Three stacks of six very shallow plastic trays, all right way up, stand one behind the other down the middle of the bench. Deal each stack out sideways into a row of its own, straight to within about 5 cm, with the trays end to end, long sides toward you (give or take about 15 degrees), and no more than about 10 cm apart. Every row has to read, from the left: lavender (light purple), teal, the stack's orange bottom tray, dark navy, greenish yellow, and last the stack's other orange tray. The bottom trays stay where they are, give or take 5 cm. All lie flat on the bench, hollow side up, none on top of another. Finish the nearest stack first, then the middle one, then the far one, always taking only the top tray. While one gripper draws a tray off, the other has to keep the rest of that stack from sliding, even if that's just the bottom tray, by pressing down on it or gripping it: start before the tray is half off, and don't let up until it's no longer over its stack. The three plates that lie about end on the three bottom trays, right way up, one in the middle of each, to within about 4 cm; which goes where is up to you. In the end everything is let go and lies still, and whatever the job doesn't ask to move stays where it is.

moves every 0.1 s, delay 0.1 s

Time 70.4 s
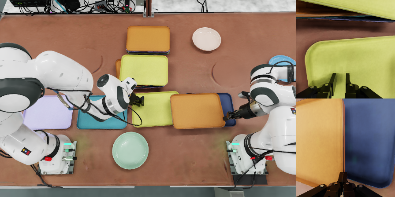C568 R606745316456590497590544503003e696622291 L488755340543590501590457502021e405607311

L498499499
L498499498
R499499501 L498499498
R498498505e488487502 L498499498
R498497510e485484504 L498499498
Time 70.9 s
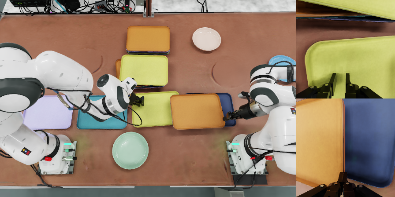C568 R605745315456590495590544504003e696622292 L488755340543590501590457502021e405607311

R498496519 L498499498
R498494532502503499496 L498499498
R497493545504505499496 L498499499
R496491556505506499496e476479516 L498499499
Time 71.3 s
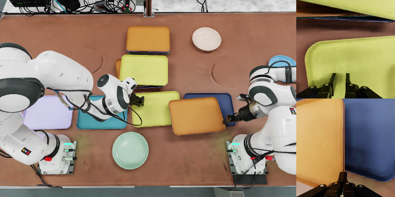C568 R605746310456589489589545507003e694621295 L488755340543590501590457502021e405607311

R496489563506508500496e475478513 L498499498
R497488573507509500496 L498499498
R498488583510511500496 L498499498
R496487590512513500496e478479503 L498499498
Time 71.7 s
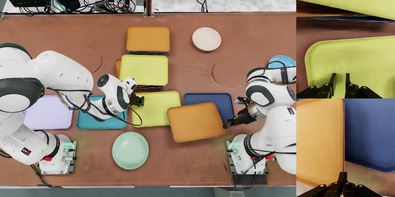C568 R605746304458589481589544509003e692619299 L488755340543590501590457502021e405607311

R495486592513514501496e480481500 L498499499
R495486593513514501496 L498499498
R496486593513514501496 L498499499
R496486593513514501496 L498499498
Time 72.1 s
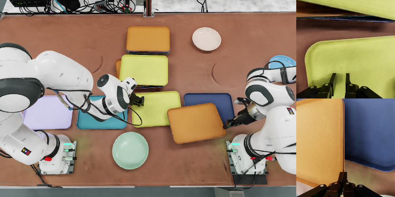C568 R604746304458589481589544508003e690618299 L488755340543590501590457502021e405607311

R497486592513513501496 L498499498
R499487590513511501496 L498499498
R499487583512510501496 L498499498
R498487572510509502496 L498499498
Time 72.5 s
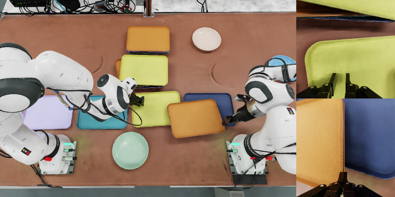C568 R604746310458590486590543506003e687615299 L488755340543590501590457502021e405607311

R497488560508508502496 L498499498
R497490548506507503496 L498499499
R498492536504505502496 L498499498
R498494524503504502496 L498499498
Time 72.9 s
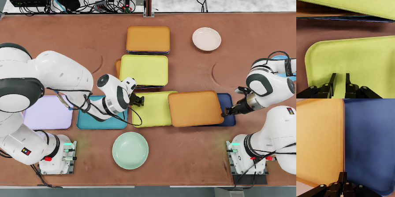C568 R604744324457590495590543504003e686614299 L488755340543590501590457502021e405607311

R499496513 L498499499
R499498504 L498499498
L498499498
R499500497 L498499498
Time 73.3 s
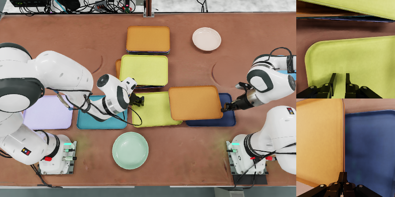C568 R604743327457590497590543503003e686614299 L488755340543590501590457502021e405607311

R499500497 L498499498
R499499498 L498499498
R498498499 L498499499
R494492503499504500496 L498499498
R490487508499507500496e486487496 L498499498
R484477518500513498496e476478492 L498499498
R483471529501517496496 L498499498
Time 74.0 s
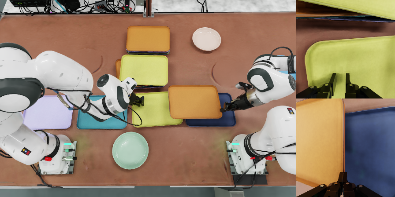C568 R600739328454589497589546496003e685612298 L488755340543590501590457502021e405607311

R484468537502522493496 L498499499
R485467540502525491496 L498499498
R487470541501527491496 L498499498
R488473541501528491496e450468490 L498499498
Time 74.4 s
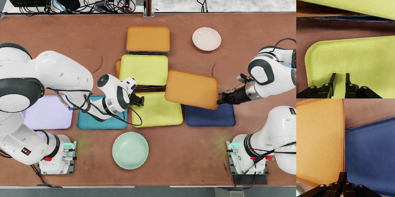C568 R593728336454588506586547479003e680608294 L488755340543590501590457502021e405607311

R490477541501528493496e455473491 L498499498
R489477540501528495496 L498499498
R492479540502528496496 L498499498
R496481541503528497496 L498499498
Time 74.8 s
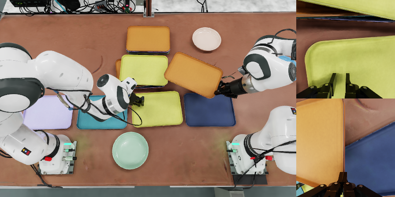C568 R588719347459589518577544455003e670601290 L488755340543590501590457502021e405607311

R499486541504529499496e460482484 L498499498
R501490541505529500496e459483484 L498499498
R503496539506528500496 L498499498
R505499538507526500496 L498499498
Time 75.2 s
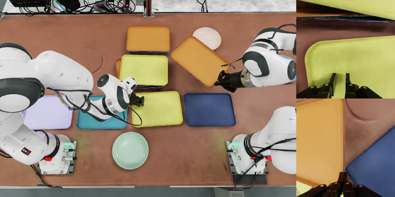C568 R588712357464588532559548435003e662597283 L488755340543590501590457502021e405607311

R511506536507524500496 L498499498
R516513533506522499496e448488486 L498499498
R520520528505519499496 L498499498
R520524523504517499496 L498499498
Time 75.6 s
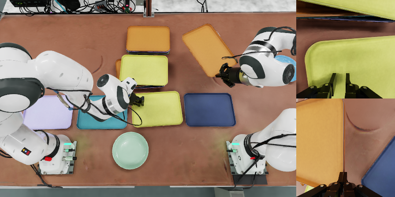C568 R592710369473583548537555425003e649593275 L488755340543590501590457502021e405607311

R522527520503514499496 L498499499
R524528520502513498496 L498499498
R531533521501512499496 L498499498
R536536522501512499496 L498499498
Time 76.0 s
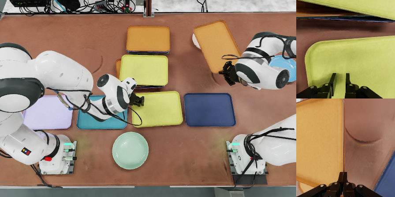C568 R598714375480581555526559423003e638592272 L488755340543590501590457502021e405607311

R543541522500511500496 L498499498
R548545520499510501496 L498499498
R551546518498507501496 L498499499
R552545516497505501496e496502549 L498499498
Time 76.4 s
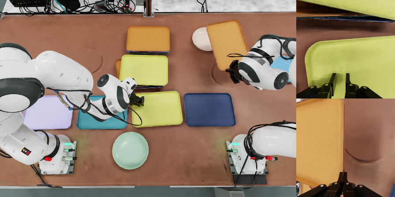C568 R613722382489579560518561423003e627592276 L488755340543590501590457502021e405607311

R551542513497502501496e506503548 L498499498
R549540511497499502496 L498499498
R546535508497496502496 L498499498
R545531506497496502496 L498499498
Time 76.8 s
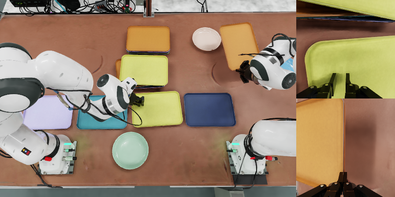C568 R635732388492580560515561422003e629592288 L488755340543590501590457502021e405607311

R537526503497496503496 L498499498
R529521502497496503496 L498499498
R515516501497496503496 L498499498
R505513501497497503496 L498499498
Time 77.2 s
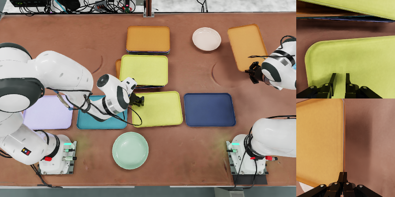C568 R649736388492580559517560422003e633593293 L488755340543590501590457502021e405607311

R496511501498497504496 L498499498
R491510501498498504496 L498499499
R490511501498498504496 L498499498
R490511500498498504496 L498499498
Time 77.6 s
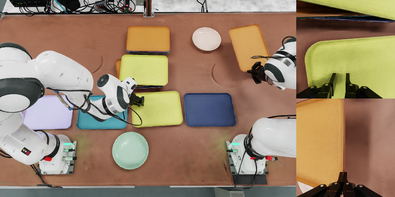C568 R651736388491580559518560422003e634593294 L488755340543590501590457502021e405607311

R490511500498498504496 L498499498
R490511500498498504496 L498499498
R492511499497498503496 L498499498
R494508499498499502496 L498499498
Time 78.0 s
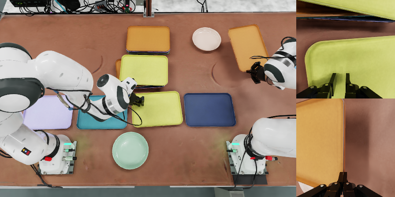C568 R649737389489580559517560422003e634593294 L488755340543590501590457502021e405607311

R496505500 L498499498
R498500502 L498499498
R499498503 L498499498
R500497502 L498499498
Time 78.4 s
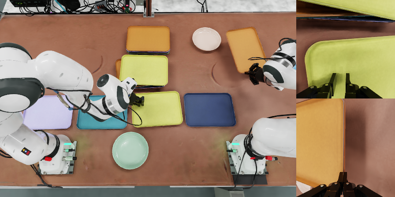C568 R648740388487581557517559421003e635593296 L488755340543590501590457502021e405607311

R499497501 L498499498
L498499498
L498499498
L498499498
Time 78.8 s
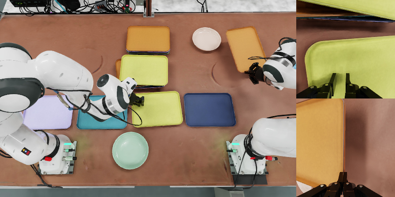C568 R648739389487581557517559421003e635593296 L488755340543590501590457502021e405607311

R501499499 L498499498
R501499499 L498499498
R501499499 L498499498
R502498499 L498495498
R503498498 L498491498
R508496496500499499496 L497475498
R513495493 L496459498
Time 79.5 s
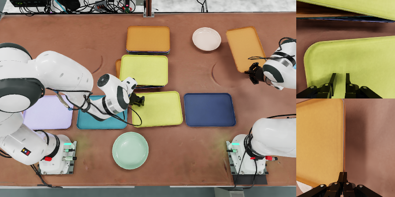C568 R649739389487581557517559421003e635593296 L489755341543590500590457502021e404606309

R522492489499497499496 L494449497
R528489484499496500496 L491443495
R535485479500494500496 L486454491
R538481475501493501496 L482467489
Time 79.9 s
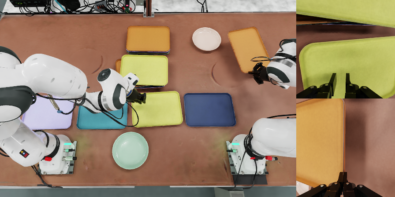C568 R655739387487583555521556420003e636593295 L491745342543590500590457502021e402603303

R541479472502492501496 L483481490
R542478470501492502496 L486488493
R544479468501490502496 L490491495
R545480468500489501496 L493490497
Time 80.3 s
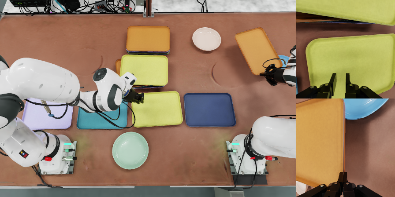C568 R672734381482583552529555422003e638592289 L488742340543590500590457502021e398599298

R549480466500487501496 L494489497
R553480467500486501496 L495489497
R558480469499484501496 L495489498
R562481470499483501496 L495491498
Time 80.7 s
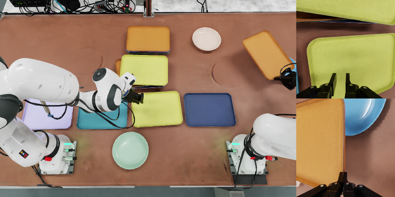C568 R686730372477584549539554425003e640592284 L487741339543590500590457502021e397599297

R564486471498481500496 L496494499
R566492471498479500496 L498497499
R568500471497477500496
R569506471496475501496 L502502500
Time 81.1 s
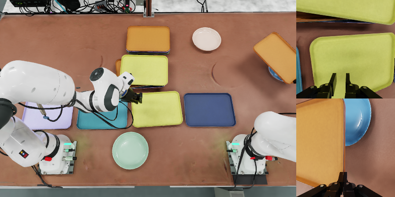C568 R707722362470585543554552434003e647593285 L486738339543590501590457501021e395598294

R570511470496475501496 L502503501
R571513470495474501496 L502503501
R571516469496474501496 L502503501
R570517469496474501496 L503503501
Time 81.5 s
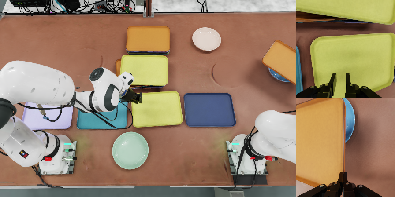C568 R728722353464588532570548447003e659597293 L486738339543590501590457501021e395597294

R569520468496474501496 L503503501
R569522467497474501496 L503503501
R568526467497474502496 L503503501
R567529466497475502496 L503503501
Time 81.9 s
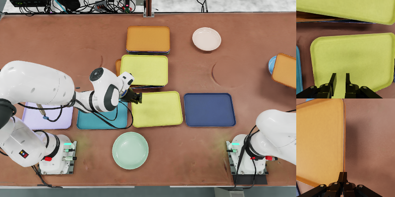C568 R748726344461590520583544465003e674607301 L486738339543590501590457502021e395597294

R566534466497476503496 L503502501
R564538466498477503496 L503502501
R562542466498479503496 L503501501
R560546466499480503496 L503500501
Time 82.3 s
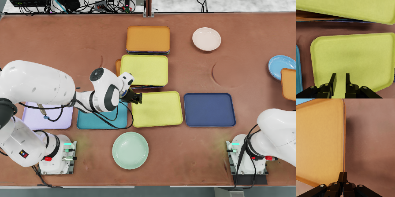C568 R765733336460591510589541481003e687618305 L486739339543590500590457502021e395598295

R555547468499483504496 L502500501
R550547470499485504496
R540541475499488504496
R532536479500490504496
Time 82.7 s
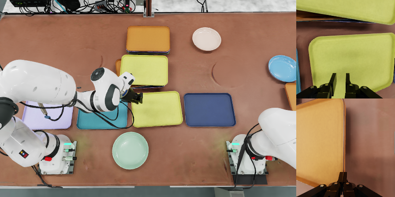C568 R783745326460592502591540495003e701637306 L487739339543590500590457503021e396598295

R520526485500493505496
R512519488501495505496
R505514490501496504496
R501512491501497504496
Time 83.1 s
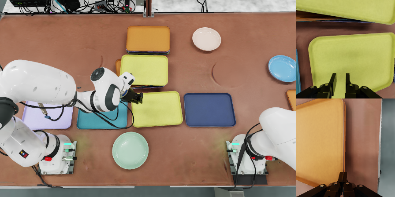C568 R789751325459591500591541499003e706648305 L487739339543590500590457502021e396598295

R498513491501498504496
R497515491501498504496
R497517491501498504496
R497517491501498504496
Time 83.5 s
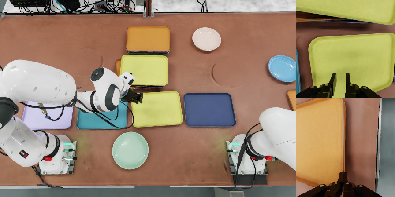C568 R790752325459591499591541499003e707649305 L487739339543590500590457502021e396598295

R497515491501498504496
R497513491501498504496
R497512491501499504496
R496511491501499504496
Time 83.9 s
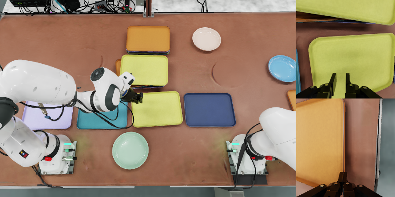C568 R790753325459591499591541500003e707651305 L487739339543590501590457502021e396598295

R496510490501499504496
R497509491501499503496
R498506494
R499502497
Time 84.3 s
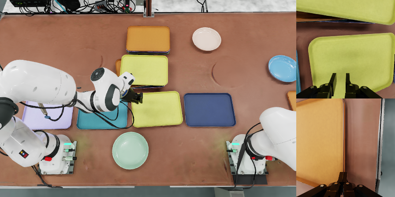C568 R789755323457590500590543501003e708653304 L487739339543590501590457502021e396598295

hold
R498498502
R498498502
R498499502
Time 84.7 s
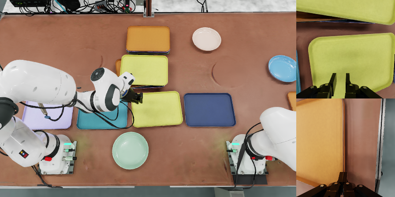C568 R789756322456590500590544501003e709654303 L487739339543590501590457502021e396598295

R498499501
R498499501
R498499501
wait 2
R499499498
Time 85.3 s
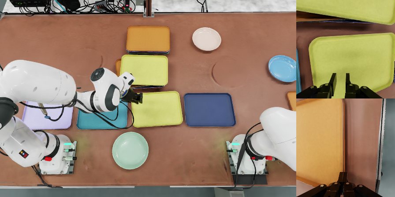C568 R789756323456590500590544502003e709654303 L486739339543590501590457502021e396598295

R499499498
R499499498
R499499499
hold
hold
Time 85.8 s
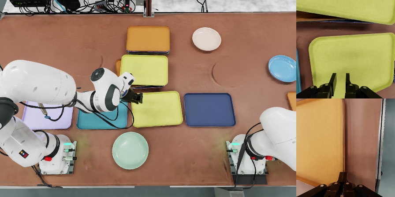C568 R789756322456590499590544501003e709654303 L487739339543590501590457502021e396598295

hold
hold
hold
hold
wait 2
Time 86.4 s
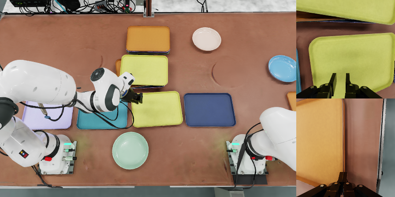C568 R788756322456590499590544501003e709653303 L487739339543590501590457502021e396598295

hold
hold
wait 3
R501501501500500500514
R501501501500500500513
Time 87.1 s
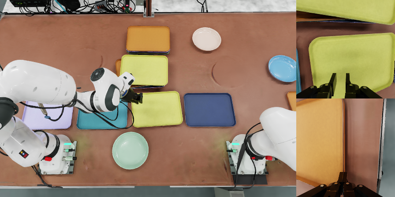C568 R788756322456590499590544501003e708653303 L487739339543590501590457502021e396598295

R501501501500500500513
hold
R503498500
R505494500
